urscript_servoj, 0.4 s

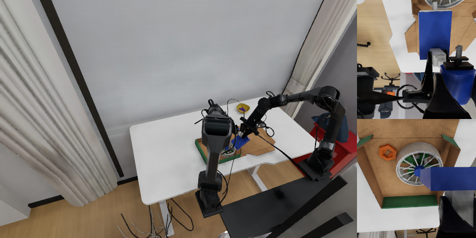R joints 32 105 -64 36 45 96, 254 -17 161, -8 45 -89, -100 -7 6, 22. L joints -26 90 -55 -48 48 -87, 255 50 230, 3 -64 -76, 100 4 0, 34. Camera -323 530 961, 70 -20 -69, -28 -96 -1
servoj([0.5500, 1.8291, -1.1126, 0.6271, 0.7830, 1.6795]) # right
rq_move(199) # right
servoj([-0.4557, 1.5776, -0.9567, -0.8377, 0.8310, -1.5258]) # left
rq_move(169) # left

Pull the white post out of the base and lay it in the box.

servoj([0.5504, 1.8286, -1.1180, 0.6331, 0.7862, 1.6811]) # right
rq_move(233) # right
servoj([-0.4347, 1.5558, -0.9572, -0.8096, 0.8608, -1.5399]) # left
rq_move(204) # left
